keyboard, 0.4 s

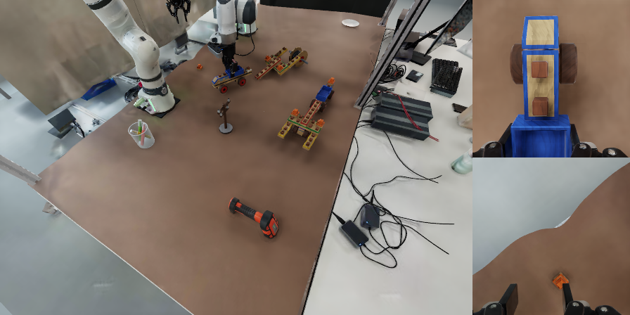R -333 497 1336, 0 100 0, 89 0 46, 48. L -47 657 1038, 2 100 -2, -52 2 85, 53. Camera 765, -1 83 56, 100 2 0

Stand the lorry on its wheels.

R> x1 L> d1 f14 s2 x41
